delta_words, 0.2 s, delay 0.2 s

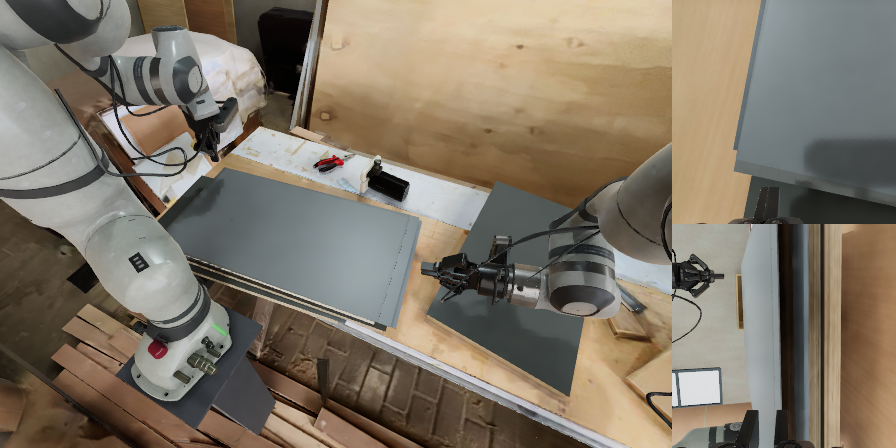R 217 633 403, -91 21 35, 20 98 -8, 13. L -367 585 767, 0 100 0, -15 0 -99, 0. Camera 744, 0 76 65, 100 0 0

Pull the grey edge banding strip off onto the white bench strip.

R left 3 down 5 away 2 tipaway 0 close 1 L left 2 down 4 away 2 cw 1 open 1
